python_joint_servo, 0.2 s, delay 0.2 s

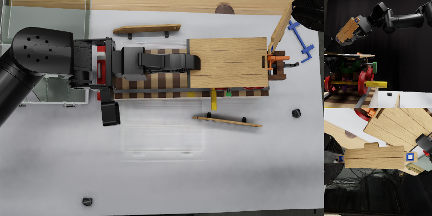R joints -60 -79 64 -92 -2 -31 39, 511 -302 223, 47 59 -65, 60 33 73, 13. L joints -47 20 -60 -59 -66 -53 34, 421 -120 143, 0 -99 12, 1 -12 -99, 4. Camera 295 -1 699, 7 -10 -99, -1 -100 9
right.servo_j([-1.046, -1.382, 1.120, -1.602, -0.027, -0.535, 0.688])
right.gripper.move(0.013)
left.servo_j([-0.817, 0.352, -1.049, -1.035, -1.148, -0.933, 0.593])
left.gripper.move(0.004)

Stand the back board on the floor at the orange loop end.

right.servo_j([-1.010, -1.294, 1.113, -1.339, 0.170, -0.938, 0.365])
right.gripper.move(0.000)
left.gripper.move(0.000)
